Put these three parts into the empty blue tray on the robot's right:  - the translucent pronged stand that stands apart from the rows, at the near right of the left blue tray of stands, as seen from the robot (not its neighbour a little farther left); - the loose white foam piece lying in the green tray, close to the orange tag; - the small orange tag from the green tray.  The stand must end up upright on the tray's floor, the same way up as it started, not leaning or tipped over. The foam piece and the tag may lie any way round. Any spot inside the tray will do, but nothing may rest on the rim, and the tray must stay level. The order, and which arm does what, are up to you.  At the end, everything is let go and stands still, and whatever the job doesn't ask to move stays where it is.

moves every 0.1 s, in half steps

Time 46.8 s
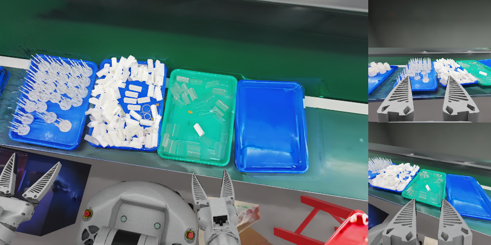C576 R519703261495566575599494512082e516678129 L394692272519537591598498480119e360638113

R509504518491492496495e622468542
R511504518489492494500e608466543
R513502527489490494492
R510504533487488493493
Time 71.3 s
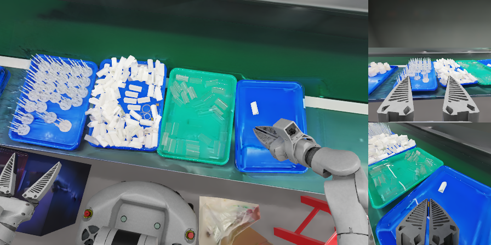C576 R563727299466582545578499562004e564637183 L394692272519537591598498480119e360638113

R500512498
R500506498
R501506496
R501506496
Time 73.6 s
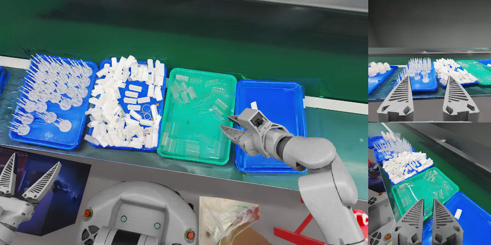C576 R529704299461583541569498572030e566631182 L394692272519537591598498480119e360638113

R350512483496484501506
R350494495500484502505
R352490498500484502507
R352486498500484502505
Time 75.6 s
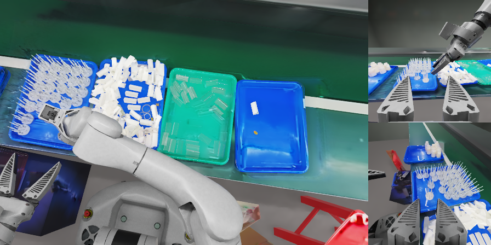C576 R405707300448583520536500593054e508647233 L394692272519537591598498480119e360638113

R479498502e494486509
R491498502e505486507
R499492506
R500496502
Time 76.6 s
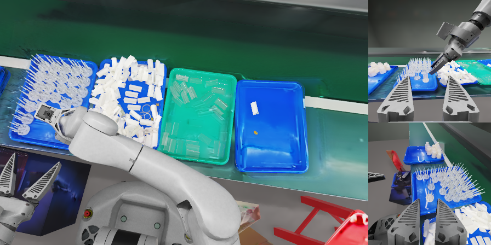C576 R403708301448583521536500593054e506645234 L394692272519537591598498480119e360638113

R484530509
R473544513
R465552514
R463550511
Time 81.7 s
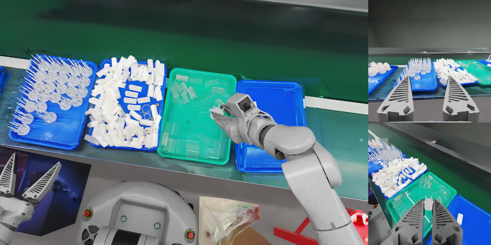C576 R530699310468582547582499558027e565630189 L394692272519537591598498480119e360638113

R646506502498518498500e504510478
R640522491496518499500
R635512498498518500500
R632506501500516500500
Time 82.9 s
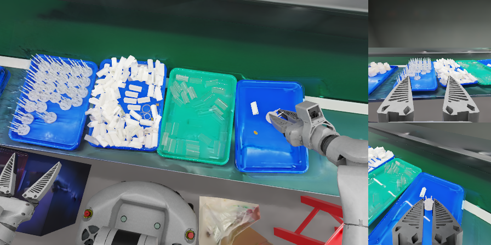C576 R577717310477582552592500540027e562639189 L394692272519537591598498480119e360638113

R498534498
R498526498
R500522498
R500520498
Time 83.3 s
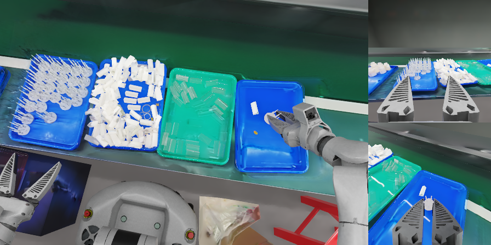C576 R577721310477582552592500540027e561640190 L394692272519537591598498480119e360638113

R500516498
R500510498
R500506498
R503506496
R503506496
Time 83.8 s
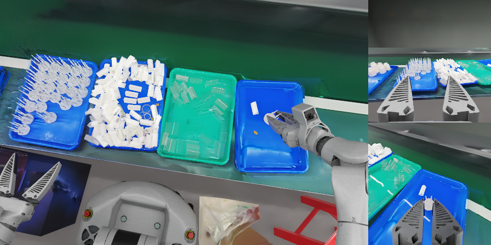C576 R577722310477582552592500540027e561641190 L394692272519537591598498480119e360638113

R500504498
hold
hold
hold
R500500500500500500518
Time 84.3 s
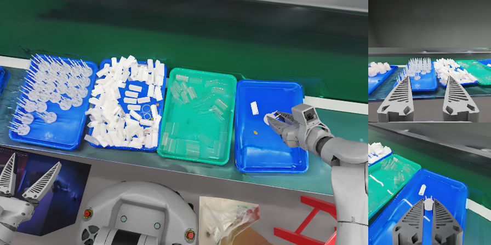C576 R577723310477582552591500540030e561641190 L394692272519537591598498480119e360638113

R500500498500500500518
R500498498500500500523
R500496498500500500514
R503476496500502500508
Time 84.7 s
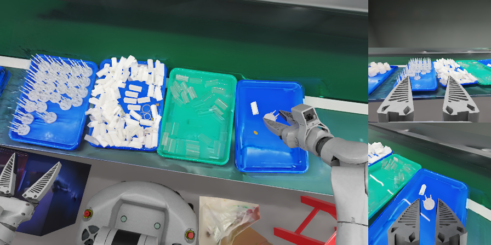C576 R577723310477583552591499541054e561641190 L394692272519537591598498480119e360638113

R505458493
R508428491
R507410487
R506412489
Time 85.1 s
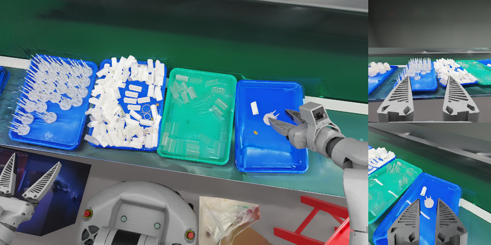C576 R578710307478583551592499540055e564636187 L394692272519537591598498480119e360638113

R506426491
R503448494e502492498
R500462498e500500502
R494498489
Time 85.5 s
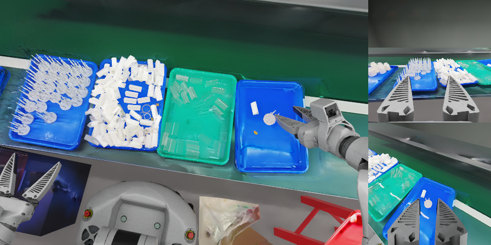C576 R579700306478582552592499540055e565633186 L394692272519537591598498480119e360638113

R495502495
hold
hold
hold
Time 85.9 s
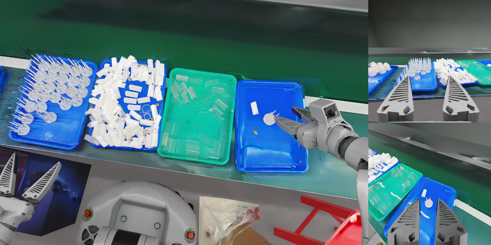C576 R579701306478583552592499540055e565633186 L394692272519537591598498480119e360638113

hold
hold
hold
hold
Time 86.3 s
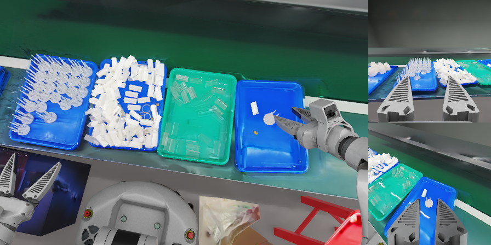C576 R579701306478583552592500540055e565633186 L394692272519537591598498480119e360638113

hold
hold
hold
hold
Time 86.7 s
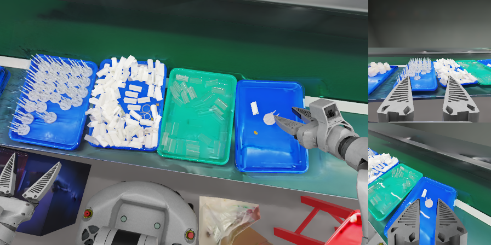C576 R579701306478583552592500540055e565633186 L394692272519537591598498480119e360638113

hold
hold
hold
hold
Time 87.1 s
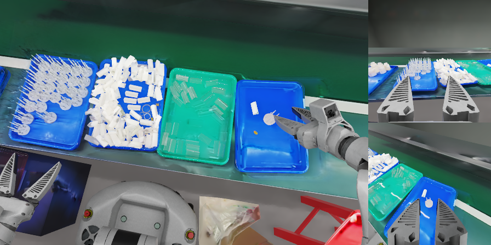C576 R579701306478583552592500540055e565633186 L394692272519537591598498480119e360638113

done
